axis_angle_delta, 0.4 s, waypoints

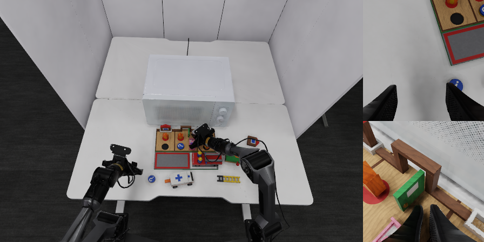R 459 -36 36, 59 51 -63, 65 -76 0, 9. L 226 259 192, 52 -11 -85, -21 -98 0, 50. Camera -93 47 1073, 52 -1 -85, 2 -100 2

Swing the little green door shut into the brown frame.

right position: 0.3 0.6 0.7; rotation: 0.34 -0.86 0.37 1.0; gripper: 0.9
left position: 0.0 0.0 0.0; gripper: 5.0
